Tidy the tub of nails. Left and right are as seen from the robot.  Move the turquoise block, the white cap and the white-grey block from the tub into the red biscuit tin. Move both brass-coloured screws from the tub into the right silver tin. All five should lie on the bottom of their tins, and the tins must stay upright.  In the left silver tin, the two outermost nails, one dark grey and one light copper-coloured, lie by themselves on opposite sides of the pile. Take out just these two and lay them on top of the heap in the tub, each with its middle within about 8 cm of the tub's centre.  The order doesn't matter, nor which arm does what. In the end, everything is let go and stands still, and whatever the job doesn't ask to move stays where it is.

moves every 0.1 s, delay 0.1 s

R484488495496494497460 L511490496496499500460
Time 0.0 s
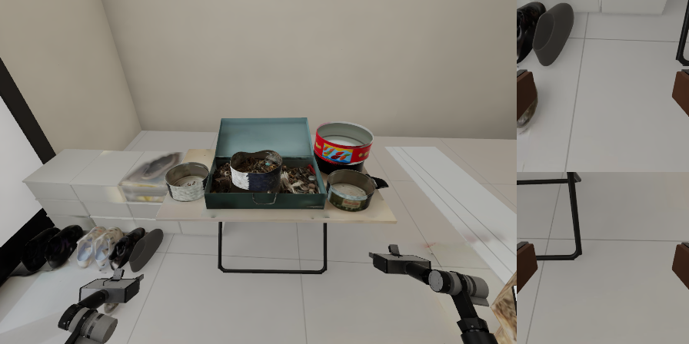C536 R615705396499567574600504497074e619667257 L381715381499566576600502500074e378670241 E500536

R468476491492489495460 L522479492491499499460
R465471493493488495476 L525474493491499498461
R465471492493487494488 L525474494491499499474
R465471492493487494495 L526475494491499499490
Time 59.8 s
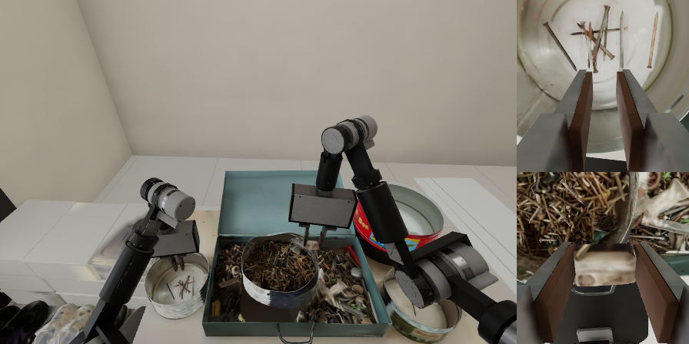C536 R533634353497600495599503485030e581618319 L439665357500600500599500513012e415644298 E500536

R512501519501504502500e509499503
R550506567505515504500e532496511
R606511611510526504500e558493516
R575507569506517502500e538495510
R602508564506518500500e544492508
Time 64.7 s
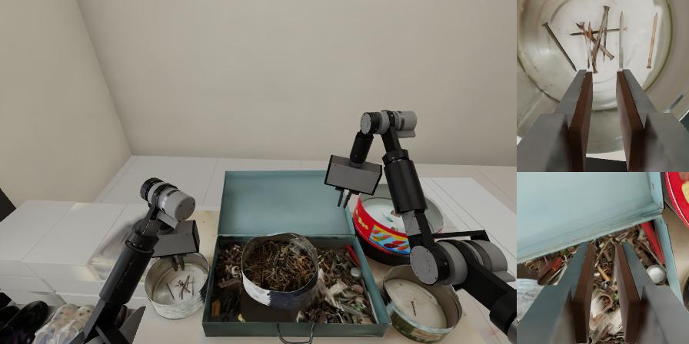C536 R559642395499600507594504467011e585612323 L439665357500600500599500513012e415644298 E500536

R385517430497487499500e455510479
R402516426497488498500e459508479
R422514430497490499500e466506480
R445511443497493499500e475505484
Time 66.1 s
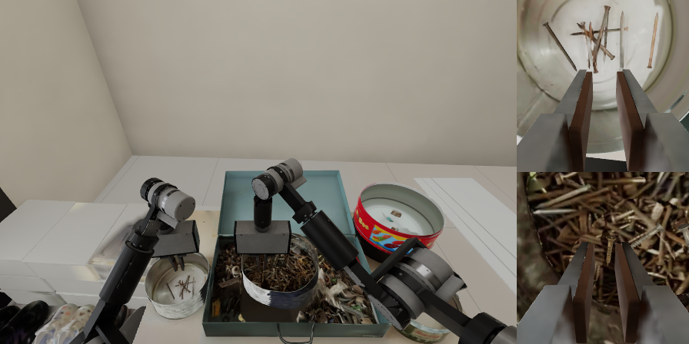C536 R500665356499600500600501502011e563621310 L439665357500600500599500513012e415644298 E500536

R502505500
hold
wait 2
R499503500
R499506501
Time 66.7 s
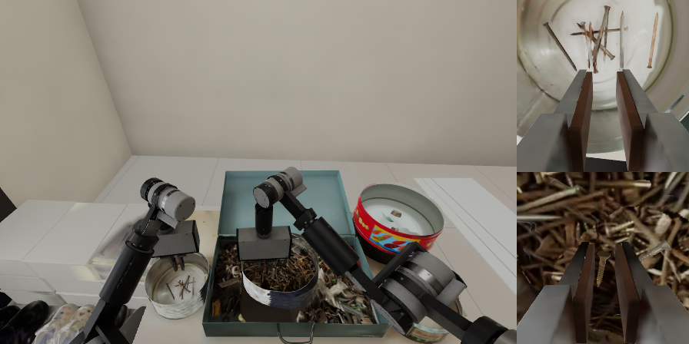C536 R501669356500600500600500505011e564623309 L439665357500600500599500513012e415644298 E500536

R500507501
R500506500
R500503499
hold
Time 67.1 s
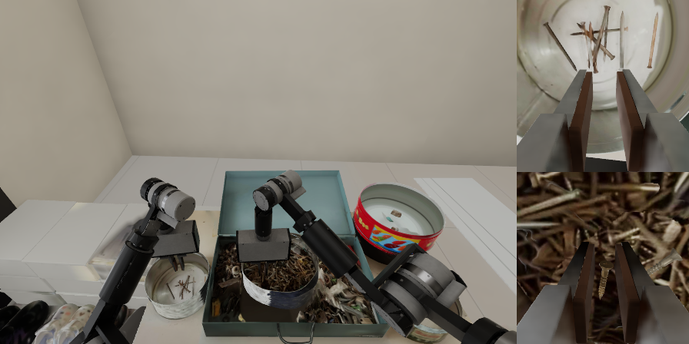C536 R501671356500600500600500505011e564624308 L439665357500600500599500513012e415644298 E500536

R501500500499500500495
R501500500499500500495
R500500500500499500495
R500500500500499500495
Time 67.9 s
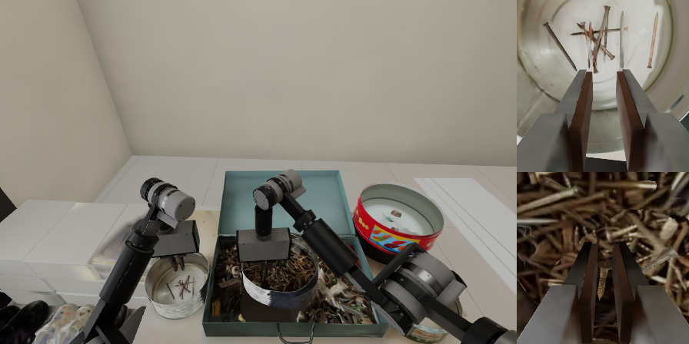C536 R501670356500600500600500505008e565623309 L439665357500600500599500513012e415644298 E500536

R512468499500501501500
R523468499500504501500
R533470497501506500500
R536472497501506500500
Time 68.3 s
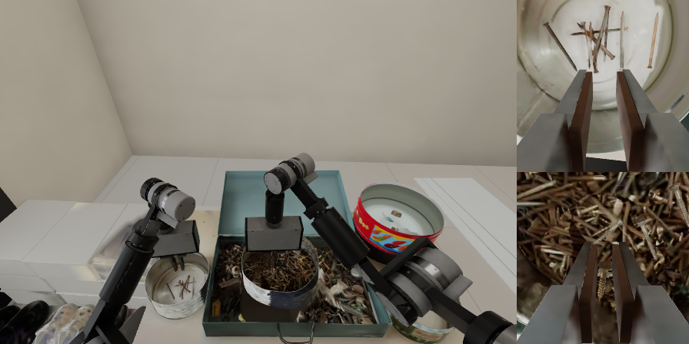C536 R509657355500600499600500501008e568622312 L439665357500600500599500513012e415644298 E500536

R537473497500506500500
R536473497500506500500
R535473497500505500500
R519484499
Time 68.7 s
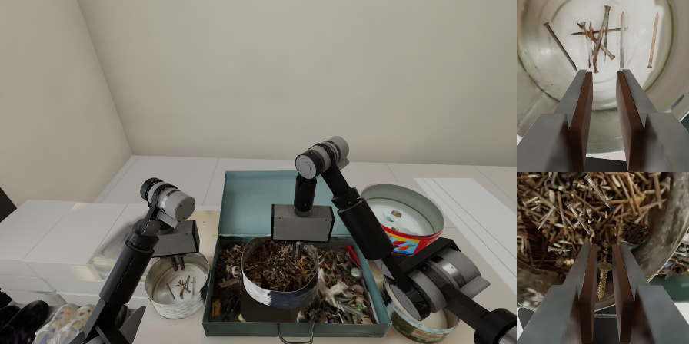C536 R525645352500600499600500492008e577623315 L439665357500600500599500513012e415644298 E500536

R504497501
hold
hold
R508503501500501501500e507504499
R530513505499503503500e527515497
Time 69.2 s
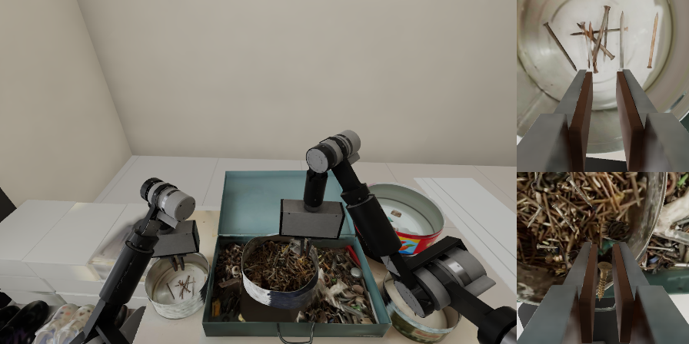C536 R529643353500600500600500491008e581624315 L439665357500600500599500513012e415644298 E500536

R559526508498504504500e551528492
R583536505498506503500e570535483
R601541496499507502500e583538472
R608538486500506500500e588534461
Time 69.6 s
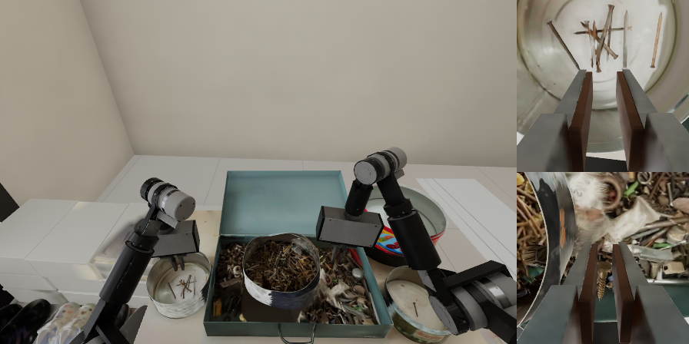C536 R558655354495600498598505483008e604635309 L439665357500600500599500513012e415644298 E500536

R608534477500506497500e586526455
R594525472501504496500e575516454
R573516474501503496500e558508461
R544508483501502497500e534503475
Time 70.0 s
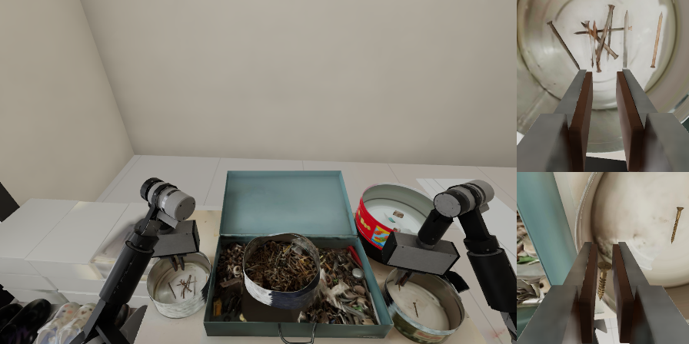C536 R600667344498600500597502476008e637645292 L440665358500600500599500513012e415644298 E500536

R516503493e512500491
R503500498
hold
hold
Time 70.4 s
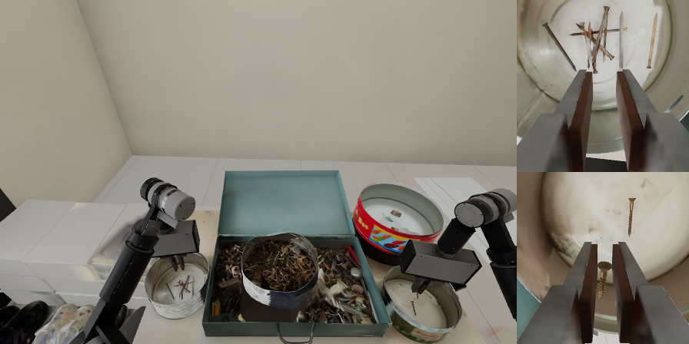C536 R607668340500600500597500475008e644646285 L439665357500600500599500513012e415644298 E500536

hold
R498514502e502502495
R496546503e506509480
R497569498e509513469
R499557494e508510475
R501524495e503503490
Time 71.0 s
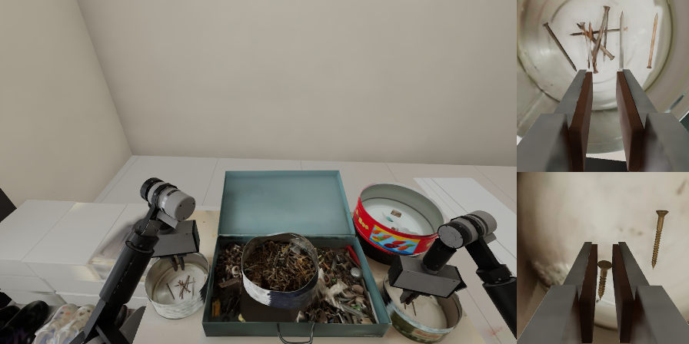C536 R606688341499600501597501476008e647650278 L439665357500600500599500513012e415644298 E500536

R501503498
hold
hold
hold
R500500501499499499514
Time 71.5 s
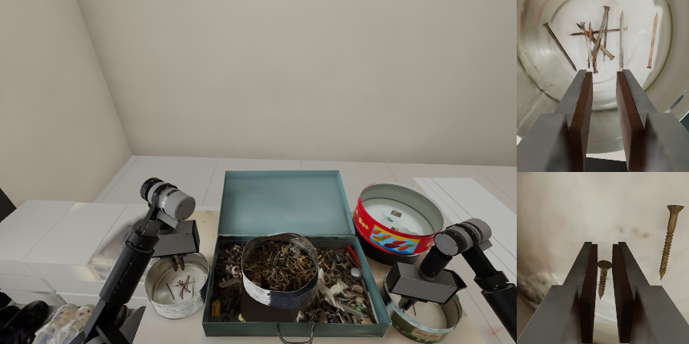C536 R606692340500600500597500476008e647650275 L439665357500600500599500513012e415644298 E500536

R499500502499499499509
R499492501
R500485500
R500474501500500500533
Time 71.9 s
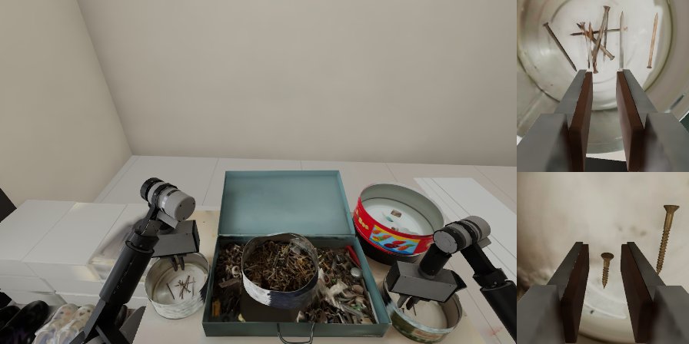C536 R606690341500600499597499476017e647649277 L439665357500600500599500513012e415644298 E500536

R500465501500500500533
R499460503500500500511
R499457502
R499461502
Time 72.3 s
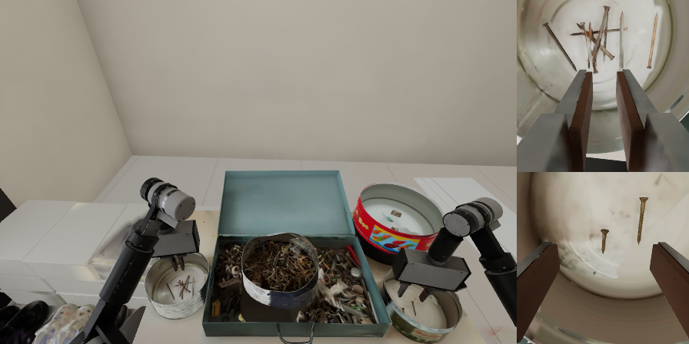C536 R606674340501600499597499476049e646646284 L439665357500600500599500513012e415644298 E500536

R499466503
R500481502
R500496501
hold
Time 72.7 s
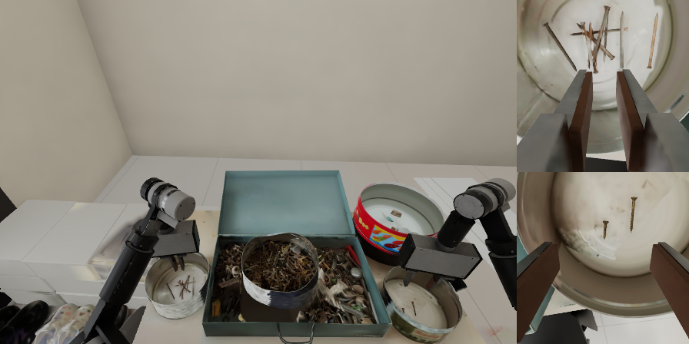C536 R606664341500600499597500476049e645642291 L439665357500600500599500513012e415644298 E500536

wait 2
L504507502501501499500e497502498
L513526506502501497500e491508493
L521547506501501496500e486513487
L524556502500501495500e484515485
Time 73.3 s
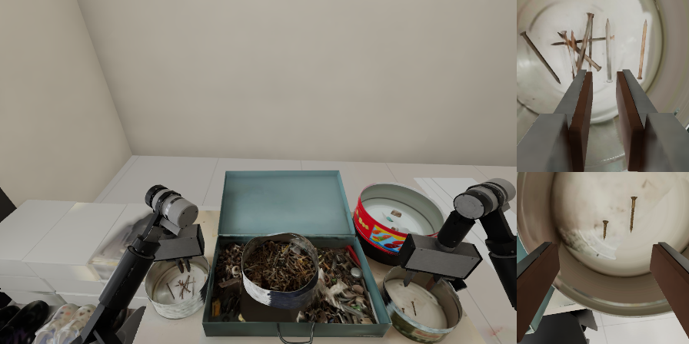C536 R606664341500600499597499476049e645642291 L444674360504600502599496512012e412647296 E500536

L522552498500500495500e485514485
L513535496499500496500e489509490
L504513497e496503496
L500502499
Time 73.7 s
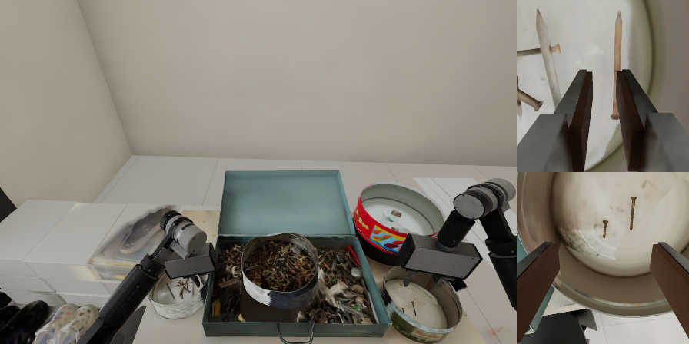C536 R606664341500600499597499476049e645642291 L452692359511599502599489511012e407651291 E500536

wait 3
L501500500
L502500500
L502500501501500501500e488498507
L502501501e484498509
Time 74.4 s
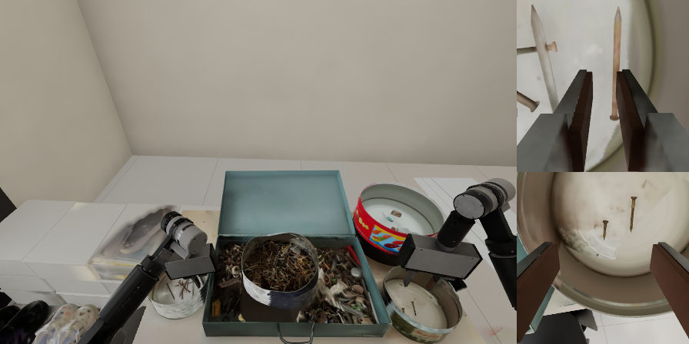C536 R606664341500600499597499476049e645642291 L452692359511599502599489511012e407651291 E500536

L501501501
L502500501
L502500501
L501501500e487497508
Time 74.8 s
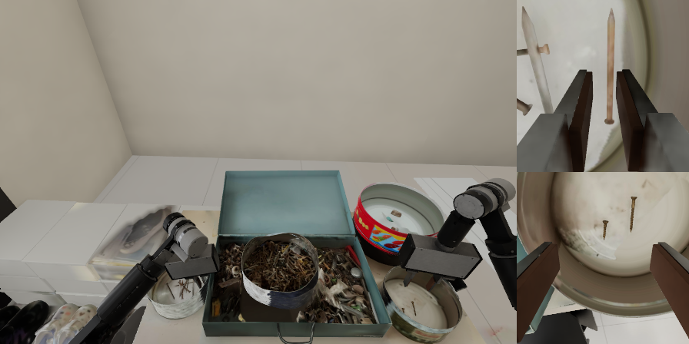C536 R606664341500600499597499476049e645642291 L453693359510599502599490511012e403651293 E500536

L500502500e483497509
hold
hold
L501501500
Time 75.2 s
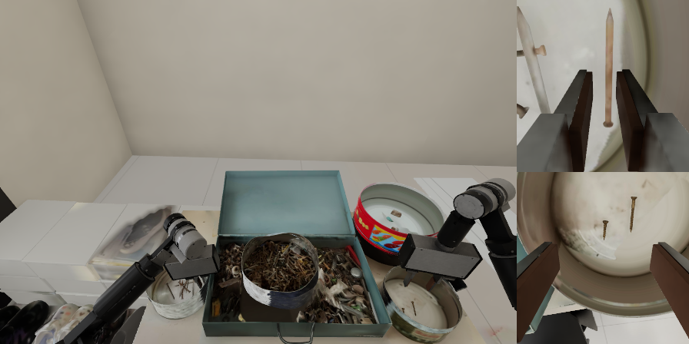C536 R606664341500600499597499476049e645642291 L453693359510599502599490511012e399650295 E500536

L501502500e491497505
Le488497507
L500500500
hold
L500499500
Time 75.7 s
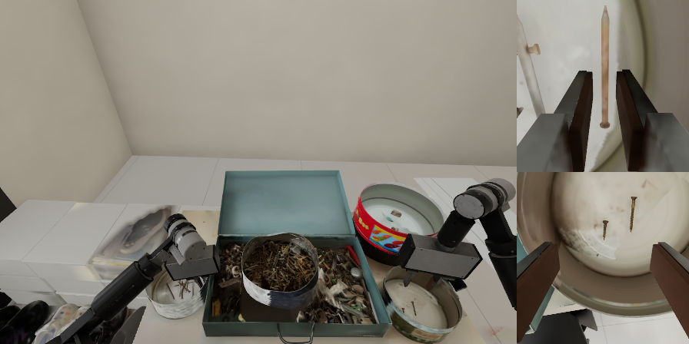C536 R606664341500600499597499476049e645642291 L454694359510599502599490511012e397649297 E500536

L499498500
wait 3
L500500501
L499501501
L499501500499500499495
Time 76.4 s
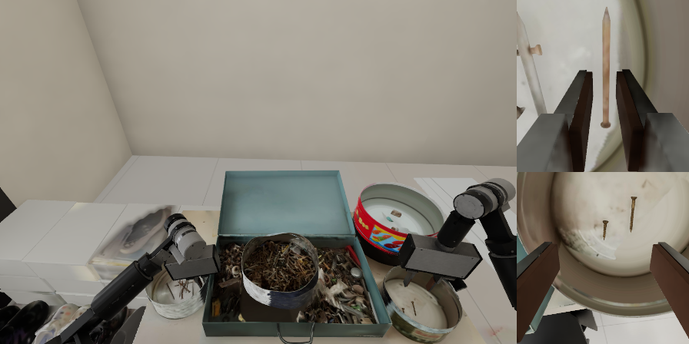C536 R606664341500600499597499476049e645642291 L453693360510599502599490511012e397649297 E500536

L500500500499500499495
L500500500500500500495
L500500500500500500495
hold
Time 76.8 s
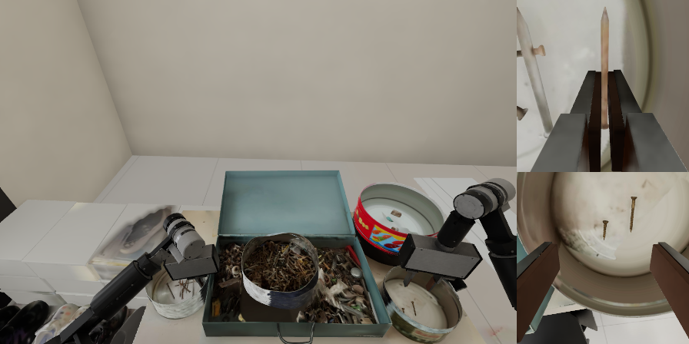C536 R606664341500600499597499476049e645642291 L453694360511599502599489511003e396649297 E500536

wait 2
L499493500500500500506
L499487500
L498472500e495491513
L496459500e495487518
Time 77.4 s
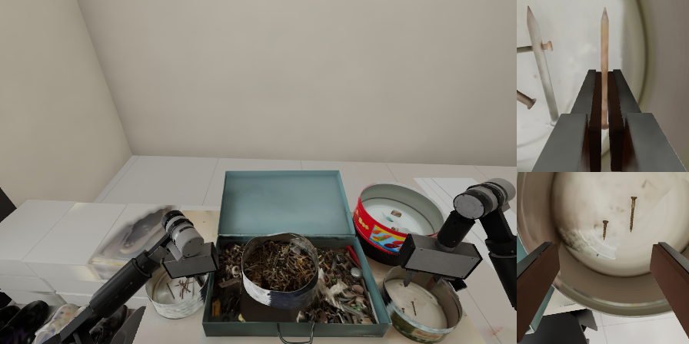C536 R606664341500600499597499476049e645642291 L453689359511599501599489511003e397648299 E500536

L498452502
L501448501
L518453504501500499500
L534461507502500498500
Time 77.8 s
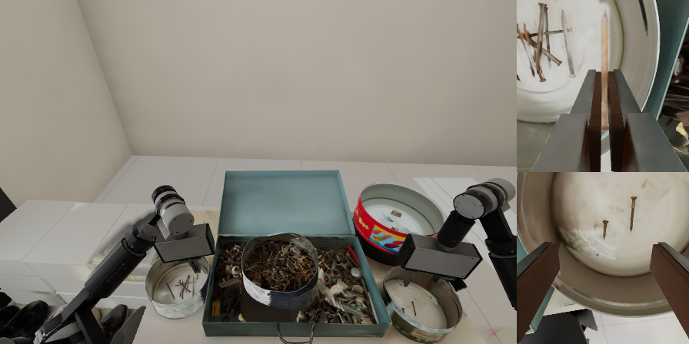C536 R606664341500600499597499476049e645642291 L453669359511599501599489512003e399641307 E500536

L539464507501500497500e519473522
L541466508501500497500e517469524
L540467509502500498500
L542467507501500497500
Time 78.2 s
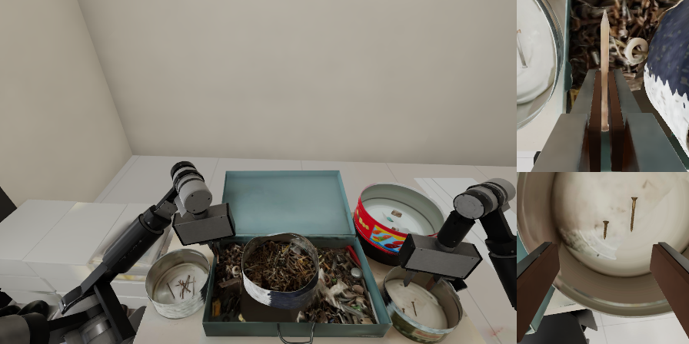C536 R606664341500600499597499476049e645642291 L470653362515599503598485512003e409629316 E500536

L542467507501500497500e518465519
L541468507501500497500e513461521
L520482505
L504495501
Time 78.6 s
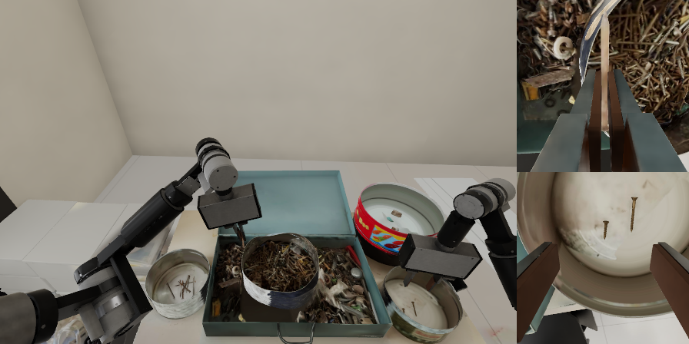C536 R606664341500600499597499476049e645642291 L487641365519598504597481511003e417616322 E500536

hold
hold
L506508501e500502499
L520530504500500498500e500508495
L531553506501500496500e500516491
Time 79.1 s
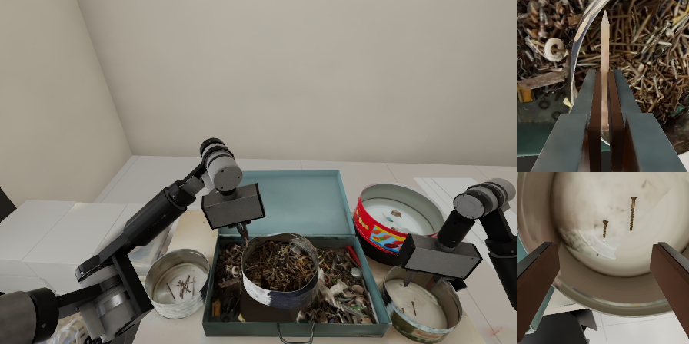C536 R606664341500600499597499476049e645642291 L491644366520598504597480511003e418616322 E500536

L533564504501500495500e499519488
L527559501501501496500e500517489
L517539500e500510493
L505515499e500504497
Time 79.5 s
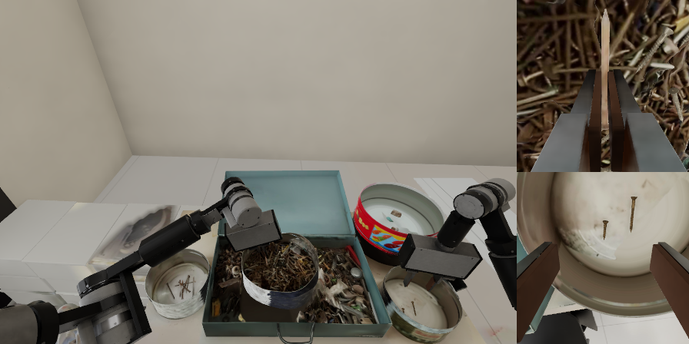C536 R606664341500600499597499476049e645642291 L504668367527596506596473510003e418623318 E500536

L501502500
hold
hold
hold
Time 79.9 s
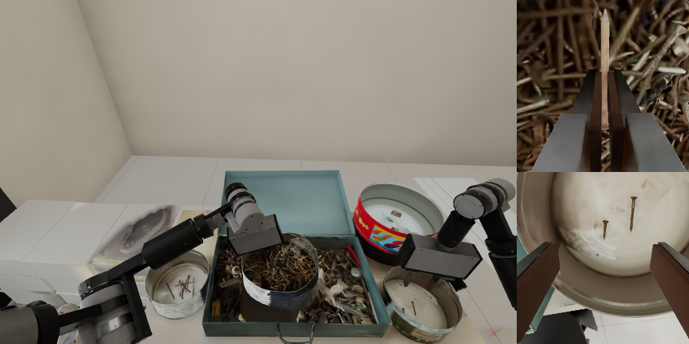C536 R606664341500600499597499476049e645642291 L505670367526596506596473510003e419623317 E500536

L499500500501499499514
L499500501501499499510
L498495500
L497488499
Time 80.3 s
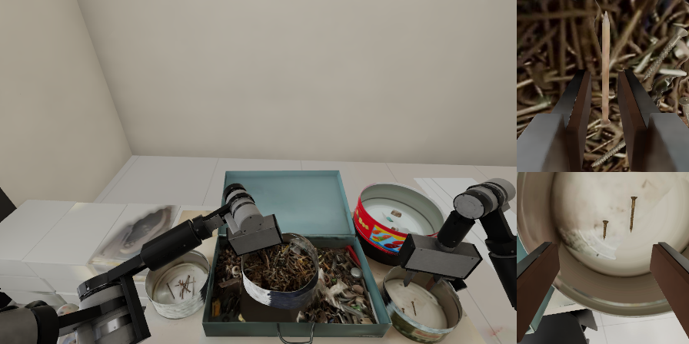C536 R606664341500600499597499476049e645642291 L504670367527596507596473511013e418624317 E500536

L494478498e489492509
L490469498e487488513
L482466498500497501500
L476465496500495502500
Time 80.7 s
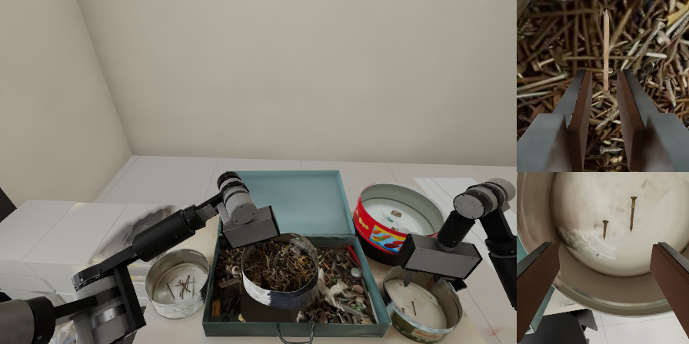C536 R606664341500600499597499476049e645642291 L500659366526596507596473511013e415620321 E500536

L471468495499493503500
L467473494498490503500
L482485497499494501500e487494507
L497497500e492495505
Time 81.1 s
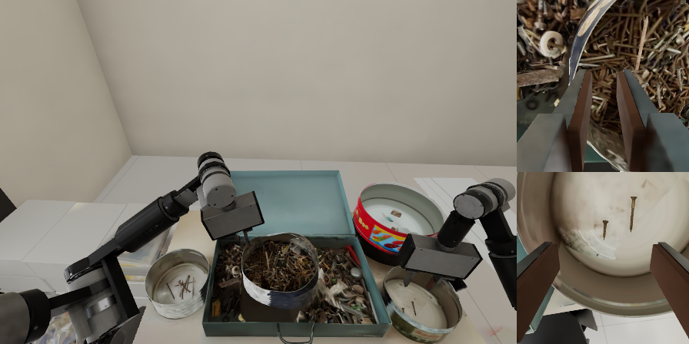C536 R606664341500600499597499476049e645642291 L489647364521598506595478522013e411618323 E500536

hold
hold
hold
hold
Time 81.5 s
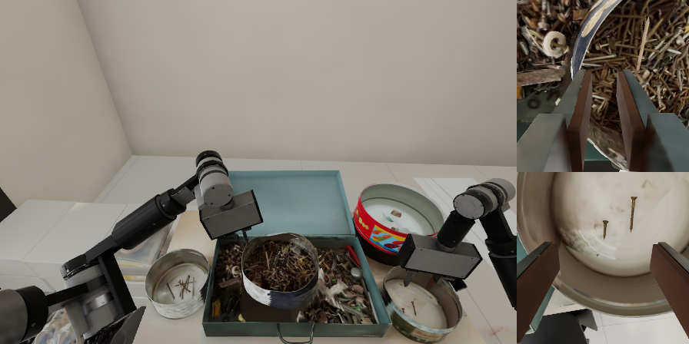C536 R606664341500600499597499476049e645642291 L488647364521598507595478523013e408617324 E500536

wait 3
L483508500499496501500e489508498
L440529496496488505500e461526490
L396547487493479509500e432542479
L376550475492476511500e419544469
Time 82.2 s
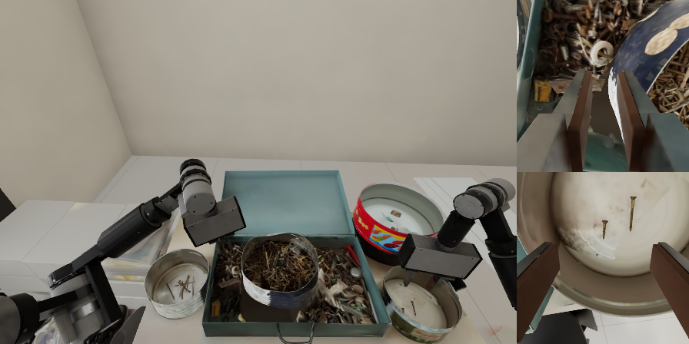C536 R606664341500600499597499476049e645642291 L469655362515599505592485537013e397624321 E500536

L385542469494479511500e425535465
L426524476497486508500e451520474
L472508490499495503500e482506490
L496502499
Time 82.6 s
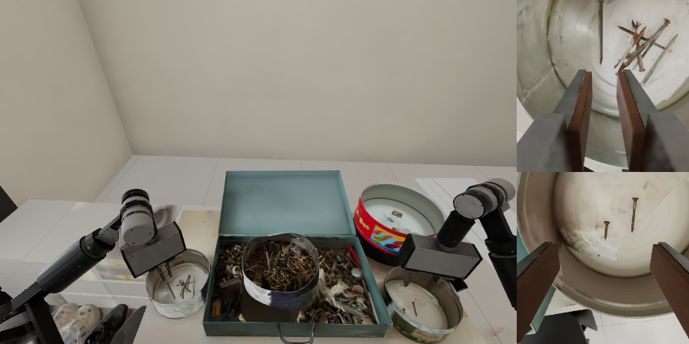C536 R606664341500600499597499476049e645642291 L429669353501600500580500560013e371637310 E500536

hold
hold
hold
L501521503e502509491
L500562507e506526473
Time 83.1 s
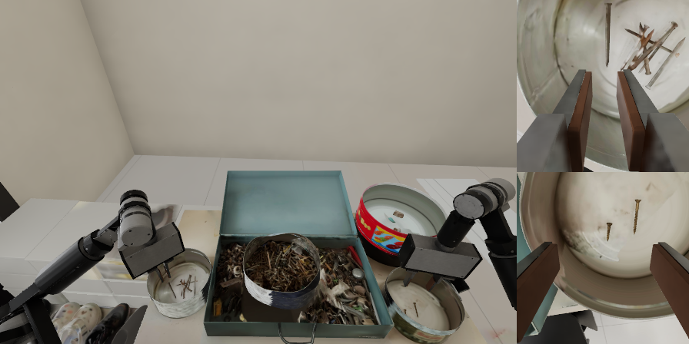C536 R606664341500600499597499476049e645642291 L429672353501600500580499560013e371638309 E500536

L497569504e506528469
L497533498e503513485
L500505498
hold
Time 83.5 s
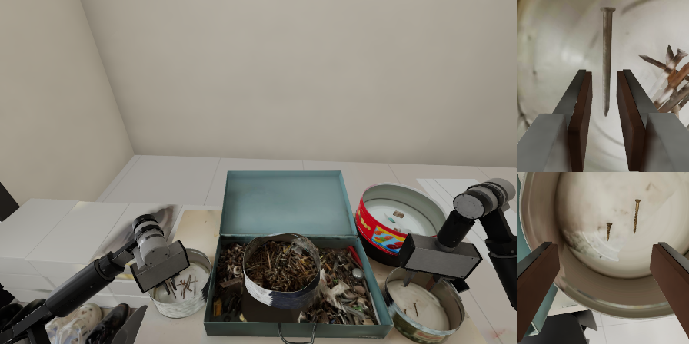C536 R606664341500600499597499476049e645642291 L429691355500600500580500560013e372646300 E500536

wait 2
L500503501500501501500
L500507502
L500507501
L500506500
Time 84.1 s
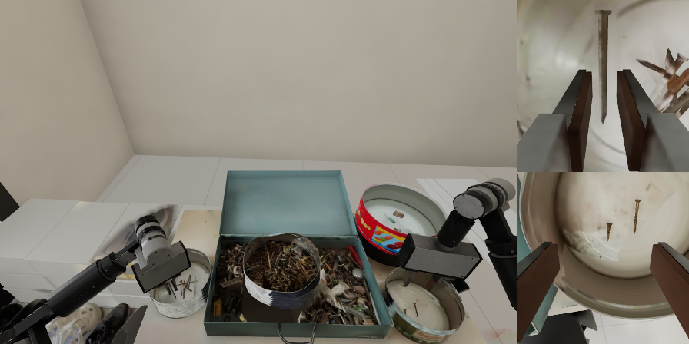C536 R606664341500600499597499476049e645642291 L429693355500600500580500560013e372646300 E500536

L500504500
hold
L499500500500500500495
L499500500500500500495
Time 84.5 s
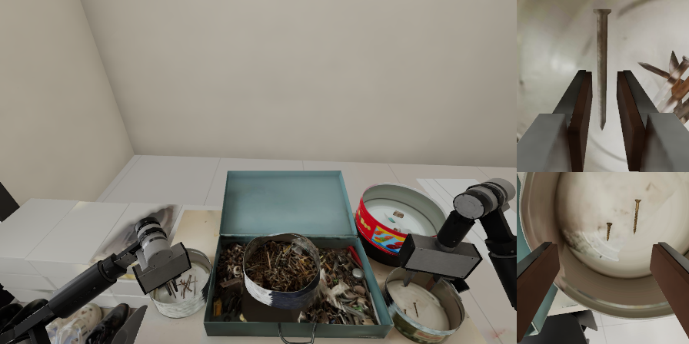C536 R606664341500600499597499476049e645642291 L429694355500600500580500559011e372646300 E500536

L500500499500500500495
L500500499500500500495
hold
hold
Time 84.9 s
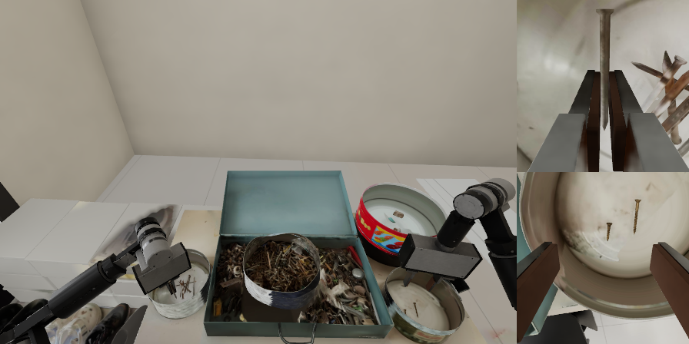C536 R606664341500600499597499476049e645642291 L429694355500600500580500559004e372646300 E500536

hold
L500493500500500500506
L500487500
L504472501
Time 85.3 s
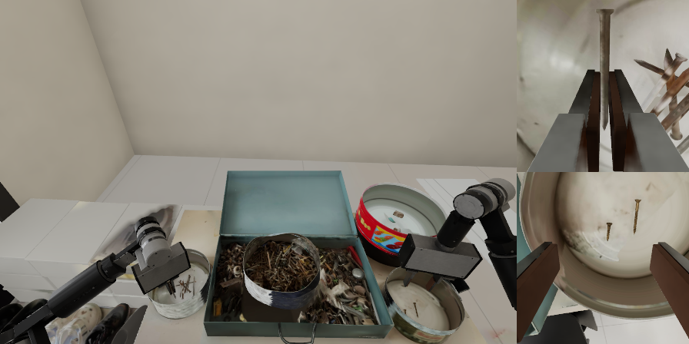C536 R606664341500600499597499476049e645642291 L429692355499600500580500559004e373646301 E500536

L507459501
L523459504501503499500
L537462505501505498500
L542464505501505497500
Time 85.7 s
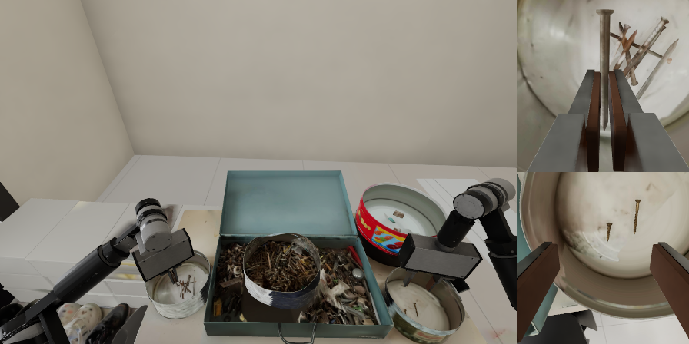C536 R606664341500600499597499476049e645642291 L436676356500600500582500557004e379641307 E500536

L544466506502505497500
L544467505502505498500
L543467504501505498500
L543467504501505498500
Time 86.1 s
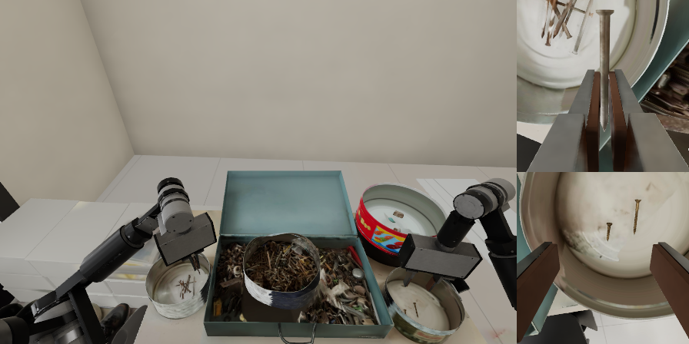C536 R606664341500600499597499476049e645642291 L454662357504600502586496551004e394633315 E500536

L543467505501505498500
L544467505501505498500e527467518
L544466504502506498500e524463519
L542466505502505498500
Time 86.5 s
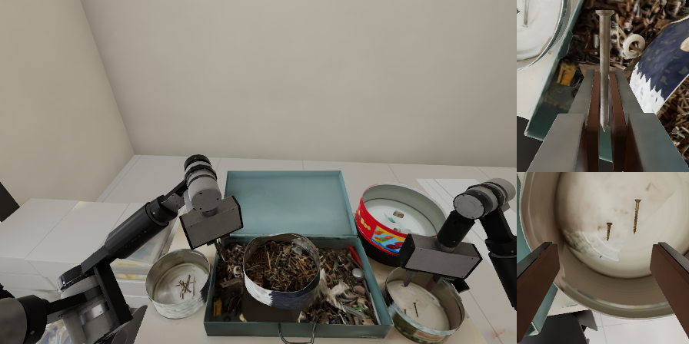C536 R606664341500600499597499476049e645642291 L474648359507600503590492543004e408621322 E500536

L542467505501505498500
L524481502501503498500
L505494500e498492504
Le495495504
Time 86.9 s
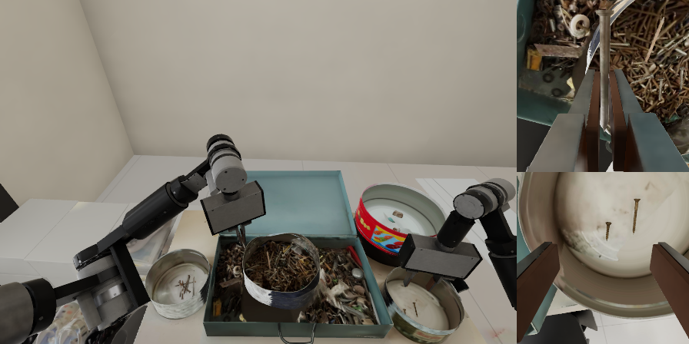C536 R606664341500600499597499476049e645642291 L487638360510599504592489538004e417610326 E500536

hold
hold
hold
L504510501500502499500e500504498
L514533504500507497500e500516492
